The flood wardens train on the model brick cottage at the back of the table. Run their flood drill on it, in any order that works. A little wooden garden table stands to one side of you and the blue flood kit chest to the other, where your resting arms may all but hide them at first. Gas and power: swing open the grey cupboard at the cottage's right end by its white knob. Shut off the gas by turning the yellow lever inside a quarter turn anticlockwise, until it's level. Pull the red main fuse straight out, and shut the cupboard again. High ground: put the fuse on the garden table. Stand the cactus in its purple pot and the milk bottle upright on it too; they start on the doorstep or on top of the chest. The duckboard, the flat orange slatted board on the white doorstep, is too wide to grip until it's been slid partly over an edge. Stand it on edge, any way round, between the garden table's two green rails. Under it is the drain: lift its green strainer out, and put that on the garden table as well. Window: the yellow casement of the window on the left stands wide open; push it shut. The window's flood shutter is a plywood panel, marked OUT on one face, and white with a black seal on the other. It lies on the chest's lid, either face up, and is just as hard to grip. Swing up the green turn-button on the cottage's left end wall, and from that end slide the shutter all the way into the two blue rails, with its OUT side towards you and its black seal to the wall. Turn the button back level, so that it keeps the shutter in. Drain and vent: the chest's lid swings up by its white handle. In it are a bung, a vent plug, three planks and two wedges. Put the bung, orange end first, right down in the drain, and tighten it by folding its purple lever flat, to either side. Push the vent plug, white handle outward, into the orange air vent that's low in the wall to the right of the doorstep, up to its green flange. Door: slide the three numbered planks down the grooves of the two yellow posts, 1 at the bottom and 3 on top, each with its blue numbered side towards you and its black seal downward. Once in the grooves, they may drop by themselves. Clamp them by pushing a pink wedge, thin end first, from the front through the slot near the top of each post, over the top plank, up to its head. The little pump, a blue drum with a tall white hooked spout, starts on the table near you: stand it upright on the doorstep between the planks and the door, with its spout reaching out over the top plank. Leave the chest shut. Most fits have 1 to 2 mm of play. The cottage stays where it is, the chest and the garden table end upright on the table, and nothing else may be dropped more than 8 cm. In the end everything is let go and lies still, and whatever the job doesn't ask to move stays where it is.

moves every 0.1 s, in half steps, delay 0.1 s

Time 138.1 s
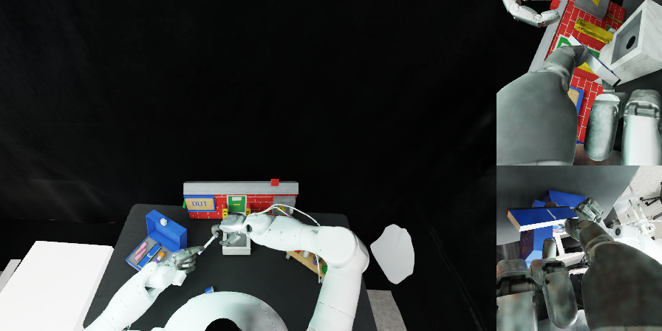C547 R475744368460592497564525428021e569664322 L460759364594497535490593535028e383725262

R446516497554474486500
R471508497530486492500
R494502498
hold
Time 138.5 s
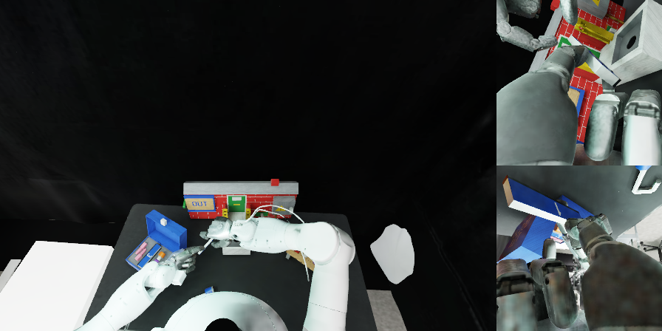C547 R469745368466593514574536443021e561661323 L460759364594497535489593535028e381723263

hold
hold
hold
hold
